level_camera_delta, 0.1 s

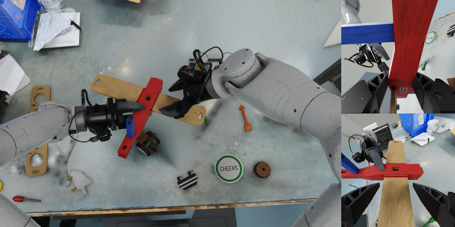R -1 754 315, -72 69 5, 33 28 90, 82. L -83 780 288, 98 13 16, -9 96 -25, 46. Camera 1026, 0 94 34, 100 0 0

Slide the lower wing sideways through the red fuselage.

R507499505502500501501 L500500500500500500454
